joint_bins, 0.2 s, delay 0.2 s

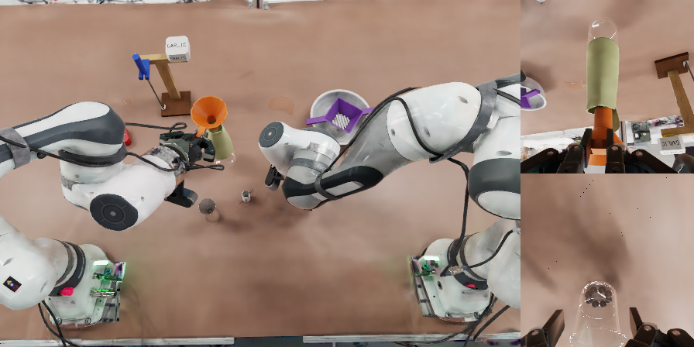R joints 54 23 7 -127 -8 124 -2, 206 -167 39, -16 -44 -88, 94 -34 0, 69. L joints -38 -33 -23 -161 55 159 91, 282 154 303, 69 -24 -69, 33 94 0, 16. Camera -82 9 1055, 33 0 -94, -1 -100 -1

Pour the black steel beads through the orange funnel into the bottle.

128 128 128 128 128 128 128 208 128 129 128 128 128 128 127 0
